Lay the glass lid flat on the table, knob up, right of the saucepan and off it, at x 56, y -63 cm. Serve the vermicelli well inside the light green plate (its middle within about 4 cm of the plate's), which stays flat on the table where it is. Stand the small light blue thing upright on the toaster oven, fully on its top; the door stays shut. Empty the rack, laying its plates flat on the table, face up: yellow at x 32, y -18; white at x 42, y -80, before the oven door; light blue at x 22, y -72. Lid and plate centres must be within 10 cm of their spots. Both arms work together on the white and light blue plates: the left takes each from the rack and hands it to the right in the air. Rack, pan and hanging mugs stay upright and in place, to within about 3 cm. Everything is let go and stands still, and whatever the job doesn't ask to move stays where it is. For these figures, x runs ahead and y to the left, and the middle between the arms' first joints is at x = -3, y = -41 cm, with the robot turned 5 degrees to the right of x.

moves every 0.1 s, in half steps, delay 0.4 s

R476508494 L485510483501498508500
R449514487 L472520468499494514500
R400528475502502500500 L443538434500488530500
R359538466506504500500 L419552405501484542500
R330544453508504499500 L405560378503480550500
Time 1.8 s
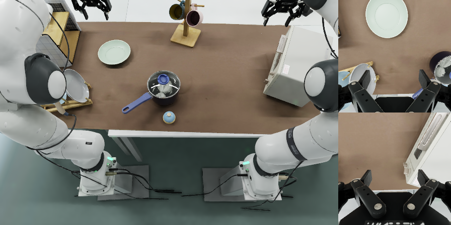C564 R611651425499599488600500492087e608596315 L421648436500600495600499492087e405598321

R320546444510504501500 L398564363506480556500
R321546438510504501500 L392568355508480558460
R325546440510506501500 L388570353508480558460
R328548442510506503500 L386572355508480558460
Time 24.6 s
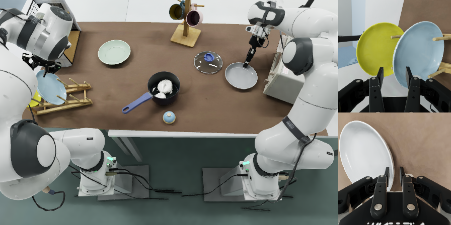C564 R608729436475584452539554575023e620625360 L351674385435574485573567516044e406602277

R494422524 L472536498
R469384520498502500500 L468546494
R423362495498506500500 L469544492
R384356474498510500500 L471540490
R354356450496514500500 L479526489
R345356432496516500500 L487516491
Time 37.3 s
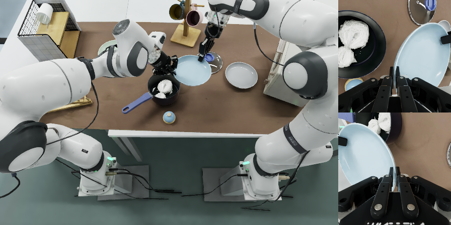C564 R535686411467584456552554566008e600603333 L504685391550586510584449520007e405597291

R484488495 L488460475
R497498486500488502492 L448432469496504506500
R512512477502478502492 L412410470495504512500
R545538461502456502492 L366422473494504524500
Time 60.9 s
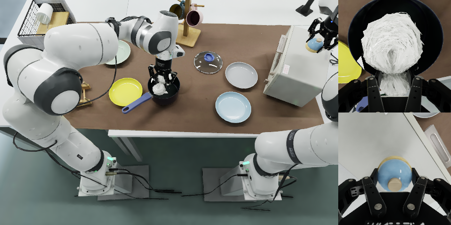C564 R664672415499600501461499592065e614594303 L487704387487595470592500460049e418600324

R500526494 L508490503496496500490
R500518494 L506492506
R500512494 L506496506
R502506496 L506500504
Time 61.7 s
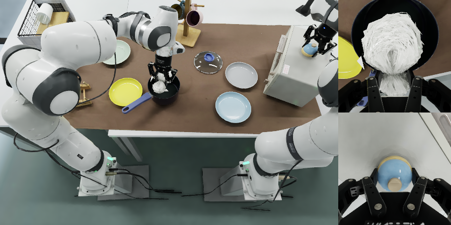C564 R666683418500600500462500592065e615595311 L487702387487594469592500462049e418600324

R500500496500500500516
R500500496500500500505
hold
L498498498
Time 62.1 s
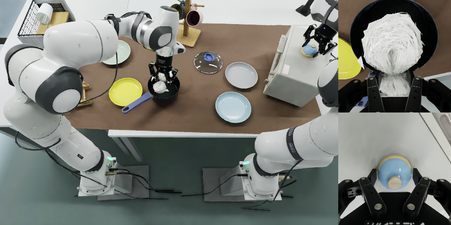C564 R666683418500600500462500592083e615595311 L488703388487594468592500462049e419600325

L498498498
L498498498
L498498498
L498498498
L498498498
L498498498
L498498498
L498498498
L498498498
L498498498
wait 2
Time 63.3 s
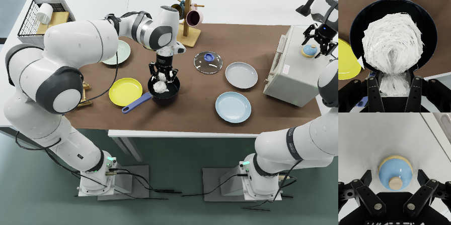C564 R666683418500600500462500592087e615595310 L488702388487594468592500462049e419600325

L498502498
L498502498
L498502498
R500476502 L477506518
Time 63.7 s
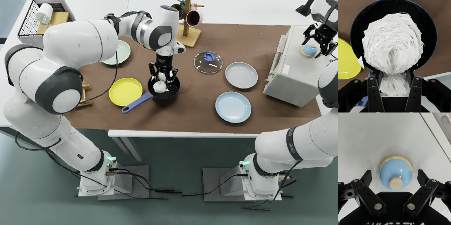C564 R666682418500600500462500592087e615595309 L488702388487594468592500462049e418600326

R500450502 L456508537
R495406488 L419514572
R488368473 L387518604
R474360444 L362522628
R463368422 L353526638500506504490
R463400424 L355532642500508504490
R469430432494500496500 L362532648500508504490
R481464455494502494500 L366534653500508506490
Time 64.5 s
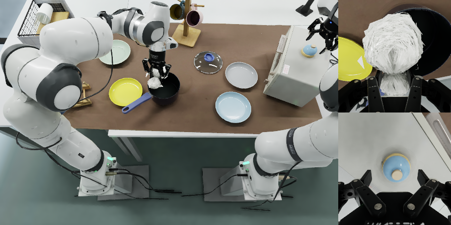C564 R665669415499600502462498592087e614595304 L475703399490594468593498464048e417600328

R492490474494504494500 L366532657500508506490
R497504486492504495500 L364532658500508506490
R499506492492504495500 L362532658500508506490
R500504494492504495500 L360532656499510508490
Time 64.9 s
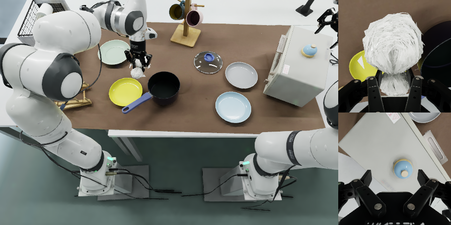C564 R660655406497600503460496592087e612594295 L453705416491594467594497465048e414602334

R502500494494504494500 L358530656499510508490
R500500496494504496500 L372550645499510508490
R498500498496504496500 L383568634499508508490
L422586596497508508490
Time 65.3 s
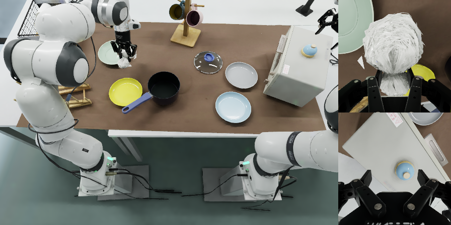C564 R660655405498600503460497591087e612594293 L433709436491595468594497465048e413608346

L456596563497508508490
L483586539499510508490
L494570528500510506490
R502498502 L494550524502510506490
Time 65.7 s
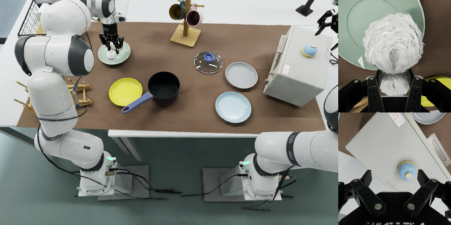C564 R659655404500600500461500592087e612594293 L415715453491595469594497465048e412616358

R502498502 L491538521502510506490
R502498502 L491526521502510506490
R502498502 L491522519502510506490
R502498502 L491520519502510506490
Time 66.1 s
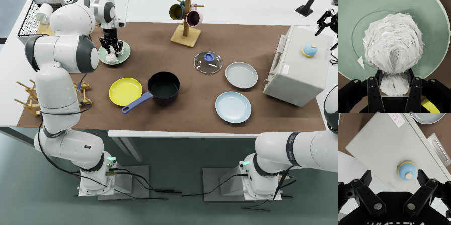C564 R659655404500600500461500592087e612594293 L414726455490594467594497465048e412621364

L491520517502510506490
L491518517502508506522
L491516519502508506522
L493514517500508506522
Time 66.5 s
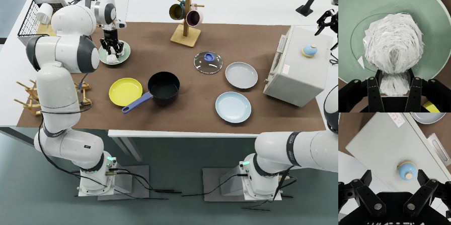C564 R659655404500600500461500592087e612594293 L414727455490594467594497465048e412622365

L495510512500506504515
L495506512500504504500
L493506511
L493504511
